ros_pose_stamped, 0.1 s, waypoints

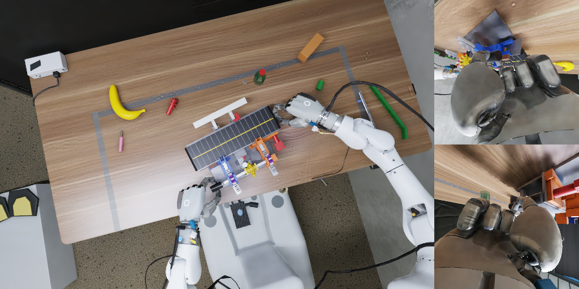R 552 -171 81, 13 47 -87, -95 -19 -25, 0, tips -53 -160 223, -53 -164 222, -28 -145 132, -7 -147 129, 13 -153 122. L 367 107 133, 11 -49 -87, 98 22 0, 19, tips -65 153 216, -66 183 218, -33 152 123, -12 154 120, 8 159 113. Camera 404 98 1133, 10 -3 -99, -28 -96 0
right_pose: {position: {x: 0.5517, y: -0.1714, z: 0.0808}, orientation: {x: -0.767, y: 0.590, z: 0.094, w: 0.236}}
right_gripper: {position: 0.0000}
right_thumb: {thumb_x: -0.0532, thumb_y: -0.1600, thumb_z: 0.2234}
right_index: {index_x: -0.0534, index_y: -0.1638, index_z: 0.2224}
right_middle: {middle_x: -0.0282, middle_y: -0.1453, middle_z: 0.1319}
right_ring: {ring_x: -0.0071, ring_y: -0.1468, ring_z: 0.1290}
right_little: {little_x: 0.0127, little_y: -0.1528, little_z: 0.1219}
left_pose: {position: {x: 0.3675, y: 0.1074, z: 0.1328}, orientation: {x: 0.605, y: 0.753, z: -0.160, w: 0.202}}
left_gripper: {position: 0.0190}
left_thumb: {thumb_x: -0.0646, thumb_y: 0.1530, thumb_z: 0.2159}
left_index: {index_x: -0.0661, index_y: 0.1831, index_z: 0.2184}
left_middle: {middle_x: -0.0326, middle_y: 0.1517, middle_z: 0.1227}
left_ring: {ring_x: -0.0117, ring_y: 0.1537, ring_z: 0.1204}
left_little: {little_x: 0.0082, little_y: 0.1594, little_z: 0.1132}

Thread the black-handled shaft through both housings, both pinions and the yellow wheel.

right_pose: {position: {x: 0.5472, y: -0.1646, z: 0.0778}, orientation: {x: -0.770, y: 0.584, z: 0.100, w: 0.238}}
right_index: {index_x: -0.0534, index_y: -0.1637, index_z: 0.2224}
left_pose: {position: {x: 0.3695, y: 0.0990, z: 0.1331}, orientation: {x: 0.605, y: 0.753, z: -0.162, w: 0.202}}
left_gripper: {position: 0.0000}
left_thumb: {thumb_x: -0.0649, thumb_y: 0.1524, thumb_z: 0.2162}
left_index: {index_x: -0.0662, index_y: 0.1833, index_z: 0.2184}
left_middle: {middle_x: -0.0327, middle_y: 0.1518, middle_z: 0.1225}
